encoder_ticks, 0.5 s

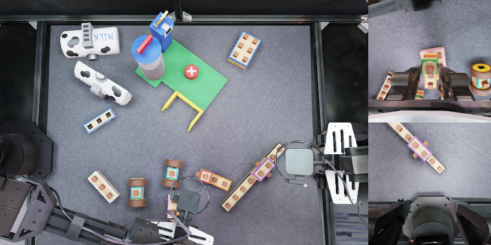R joints 5 -41 37 -1 88 5, -8 -306 207, 0 3 -100, 100 0 0, 53. L joints -23 33 -20 2 75 -100, -187 2 74, 1 -4 -100, 21 98 -4, 31. Camera 2 -9 844, 12 0 -99, 0 -100 0
2107,1585,2475,2034,3055,2102,53,1790,2427,1817,2066,2906,911,31

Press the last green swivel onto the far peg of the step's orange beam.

2099,1600,2481,2035,3050,2100,54,1790,2429,1828,2066,2902,909,0
